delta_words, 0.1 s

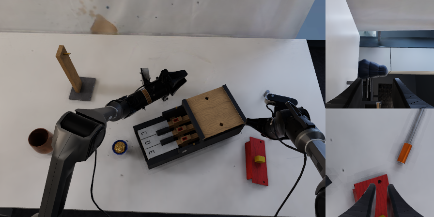R 333 781 324, 14 95 27, 95 -5 -31, 12. L 64 756 512, 86 0 52, 1 -100 0, 33. Camera 875, 0 89 46, 100 0 0

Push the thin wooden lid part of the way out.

R left 45 up 12 near 14 tipnear 2 ccw 12 tipleft 1 close 9 L right 0 close 1
